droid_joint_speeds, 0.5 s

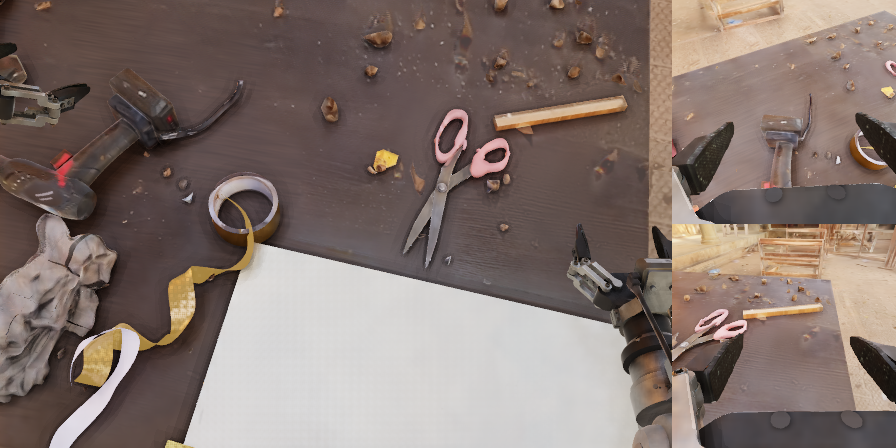R joints -78 77 32 115 11 -23 -7, 541 -207 114, 95 15 -28, 16 -99 1, 92. L joints 97 -11 -69 -98 -67 34 26, 541 464 262, 76 -29 -58, -36 -93 0, 100. Camera 100 58 922, 43 8 -90, 19 -98 0

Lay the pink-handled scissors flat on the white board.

[1.07, -0.82, -1.19, 0.02, 1.79, -0.61, 1.82, 0.46, 0.00, 0.00, 0.00, 0.00, 0.00, 0.00, 0.00, 0.00]
